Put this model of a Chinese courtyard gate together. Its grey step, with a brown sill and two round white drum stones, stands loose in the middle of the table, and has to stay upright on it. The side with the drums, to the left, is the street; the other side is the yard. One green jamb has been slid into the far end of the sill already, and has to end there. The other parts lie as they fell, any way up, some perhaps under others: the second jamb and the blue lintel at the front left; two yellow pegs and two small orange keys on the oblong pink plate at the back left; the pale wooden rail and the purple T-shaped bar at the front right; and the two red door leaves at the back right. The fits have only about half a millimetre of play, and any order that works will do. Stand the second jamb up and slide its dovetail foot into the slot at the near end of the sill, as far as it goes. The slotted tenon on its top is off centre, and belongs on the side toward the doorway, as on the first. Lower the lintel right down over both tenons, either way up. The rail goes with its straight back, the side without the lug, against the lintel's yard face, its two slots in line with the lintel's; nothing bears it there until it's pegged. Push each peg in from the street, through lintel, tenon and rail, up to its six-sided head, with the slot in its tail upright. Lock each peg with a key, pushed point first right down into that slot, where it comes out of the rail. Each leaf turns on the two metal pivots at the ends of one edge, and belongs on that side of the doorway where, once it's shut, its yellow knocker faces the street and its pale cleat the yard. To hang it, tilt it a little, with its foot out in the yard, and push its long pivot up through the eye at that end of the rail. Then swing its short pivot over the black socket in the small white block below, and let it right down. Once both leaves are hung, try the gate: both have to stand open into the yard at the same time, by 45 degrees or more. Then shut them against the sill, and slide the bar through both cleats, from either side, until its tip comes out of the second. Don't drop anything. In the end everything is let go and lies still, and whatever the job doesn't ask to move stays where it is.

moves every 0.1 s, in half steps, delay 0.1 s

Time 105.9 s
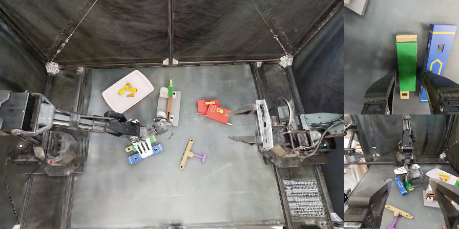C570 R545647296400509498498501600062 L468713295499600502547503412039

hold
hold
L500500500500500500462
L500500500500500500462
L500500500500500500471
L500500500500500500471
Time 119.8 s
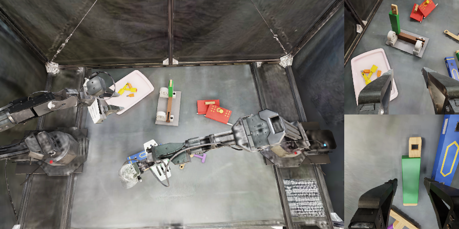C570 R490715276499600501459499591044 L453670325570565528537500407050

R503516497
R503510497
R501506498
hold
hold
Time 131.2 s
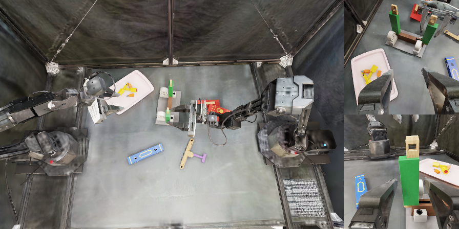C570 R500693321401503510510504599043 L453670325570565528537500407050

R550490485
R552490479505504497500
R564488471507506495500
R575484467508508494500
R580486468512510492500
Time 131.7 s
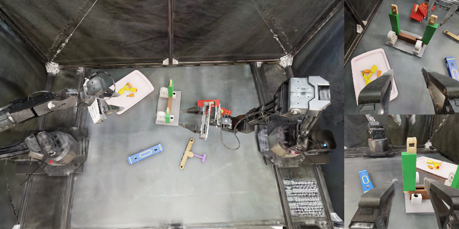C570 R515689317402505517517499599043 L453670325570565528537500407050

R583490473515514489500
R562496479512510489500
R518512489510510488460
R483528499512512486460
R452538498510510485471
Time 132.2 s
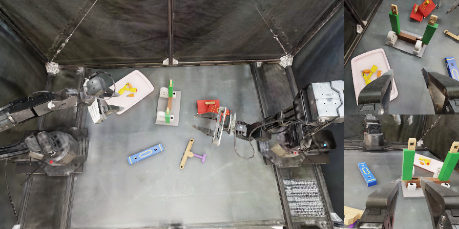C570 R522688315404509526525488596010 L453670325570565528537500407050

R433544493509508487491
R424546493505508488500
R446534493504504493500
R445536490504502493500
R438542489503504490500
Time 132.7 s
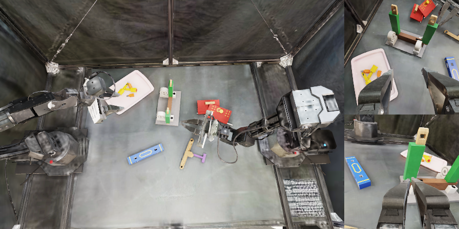C570 R509695315406514532529482594000 L453670325570565528537500407050

R434546486503504490500
R445540490502502491500
R456534499501502493500
R476522513
R489514522
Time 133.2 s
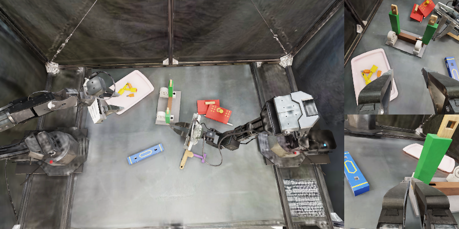C570 R499702314408519534531479593000 L453670325570565528537500407050

R500508531
R500508531
R500506521
R501508517
R501508517
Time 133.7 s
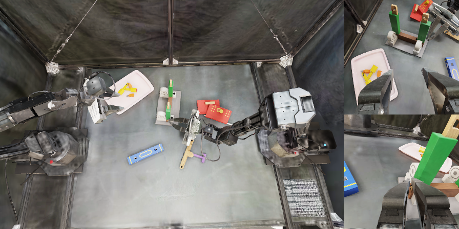C570 R499702320408518535531478593000 L453670325570565528537500407050

R503508518
R503508518
R503510515
R503508515
R504510517
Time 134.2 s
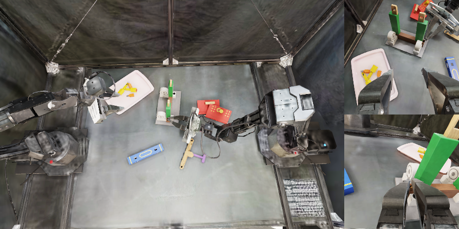C570 R498702322407518533529478593000 L453670325570565528537500407050

R506508515
R504510514
R506510515
R506510515
R506510515
R506508515
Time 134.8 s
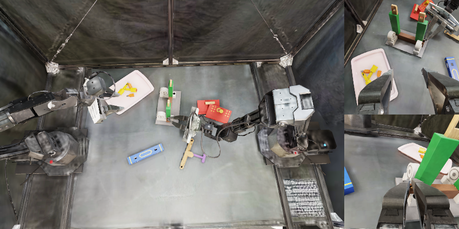C570 R498702322407519533529479593000 L453670325570565528537500407050

R505506512
R504504511
R502502507
hold
hold
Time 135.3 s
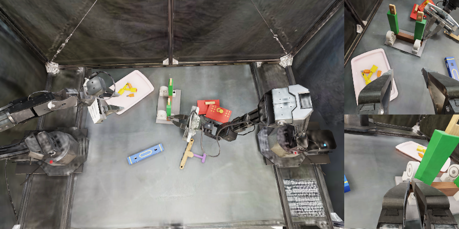C570 R499703323408519534530479593000 L453670325570565528537500407050

hold
R498498487 L510508488493502505500
R498498475 L519514477487506510500
R497484458 L536524457477510517500
R494470440 L547532445472512524500
R501440443503496500500 L546536439474512528500
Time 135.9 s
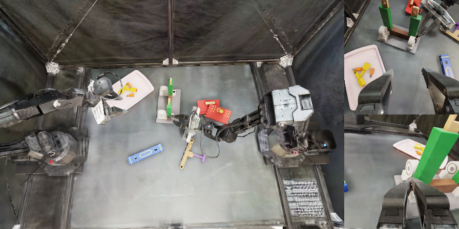C570 R500702323410520538534479592000 L458673320565574518535492407050

R510418451501496498500 L540538440477512530500
R513426463 L529530454483508523500
R522428474498496499500 L523528457486506522500
R532430480498496496500 L522528456488506524500
R538422483495496496500 L523530451486506525500
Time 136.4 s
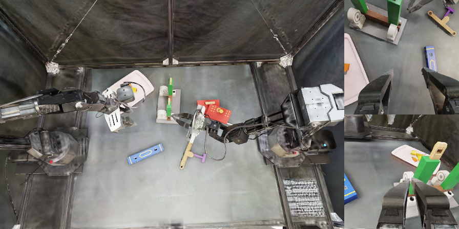C570 R505688321412523541537479591000 L465679311550586504534484407050

R525444479497494497500 L517520462491506516500
R531450482495494496540 L515524460493504520500
R541448485492492494540 L517530452494502526500
R542446488491492495539 L517532449494504526500
R539458497488490492520 L515536442495506530500
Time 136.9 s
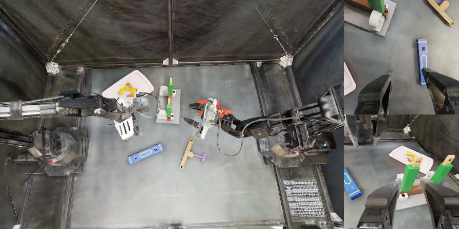C570 R514676322413529540536484592043 L469685302534594496536483408050

R540468502483490489507 L515542439497502534500
R528478501488490490500 L510534448499502528500
R531484503486490486500 L507536446504502529500
R539488510484488481500 L507540443507500532500
R530490507488490487500 L503532453506502526500
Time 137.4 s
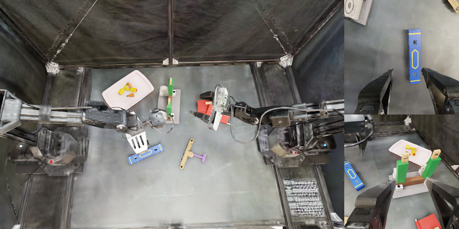C570 R523672327415543532533494594050 L472694291511599496541492409050

R539486510489492485500 L502524460506504521500
R547484503489490482500 L500520469509500518500
R538486501490492487500 L499514476505500512500
R536486501493494486500 L499504483503504505500
R534488494495492488500 L496498492
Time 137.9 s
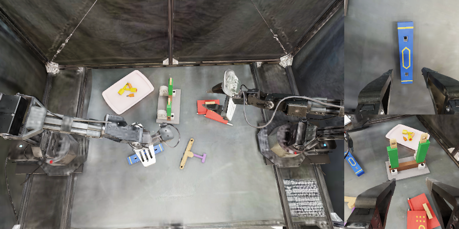C570 R535671331421555526532501595050 L473699284498600499541500409050

R534486497496494489500 L497494497
R527488499498494490500 L497494497
R514488496499494492500 L497494497
R508488494500494494500 L497494497
R506488492501494496500 L498494496
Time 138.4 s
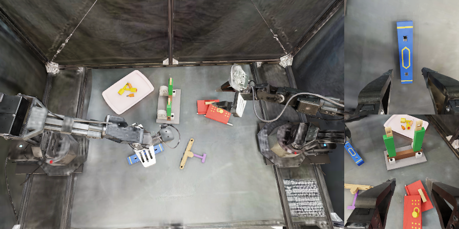C570 R543670332425562524533503594050 L473699285498600499541500409050

R506488492500494497500 L500494497
R505490494501494496500 L500496497
R505490494501496496500 L501496498
R502490494501494496500 L500496500
R500490494500494497500
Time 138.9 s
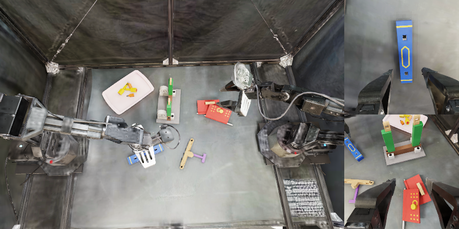C570 R547670332428565523534504594050 L473699284498600499540500408050

R494488495
R490488494503494500500
R488490492504494501500
R488488492504494501500
R487490491504494501500
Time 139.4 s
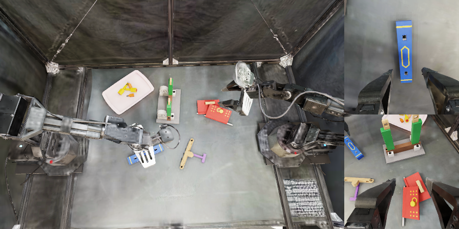C570 R548670333428566523534504594050 L473698284498600499540500408050

R488492492503494500500
R487492491503494500500
R492496494
R495500496
hold
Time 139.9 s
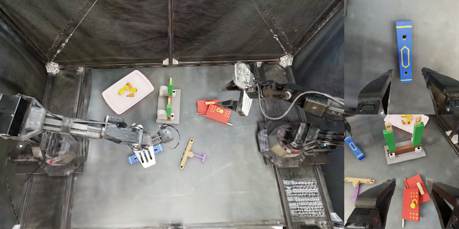C570 R546669332428565522532503595050 L473698284498600499540500408050

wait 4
L502514501
L500530503
L500546503
L497554503500498503500
L497552503
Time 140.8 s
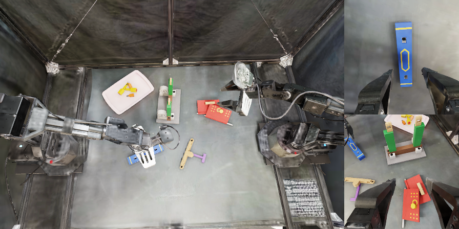C570 R546669332427565522532503595050 L473703284500600499540499408050

L497540503
L496534505
L495532503
L495530503
L496528502
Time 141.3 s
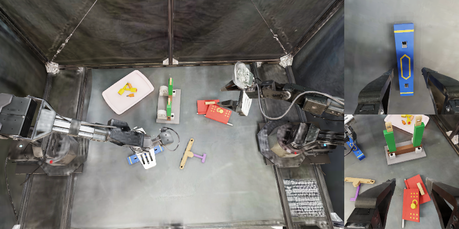C570 R546669332427565522532503595050 L473709284500600499540499408050

L495526503
L495526503
L495526503
L495522503
L495516503
